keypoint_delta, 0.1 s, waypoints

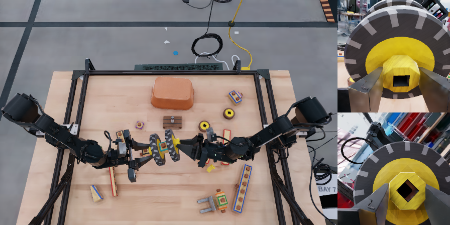R 29 797 231, -98 -10 20, 5 78 62, 34. L -75 817 211, 98 3 19, 19 -12 -97, 34. Camera 1021, -1 91 41, 100 1 0

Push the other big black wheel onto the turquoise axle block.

R500501501501493496501503505 L500501499493502535506494469
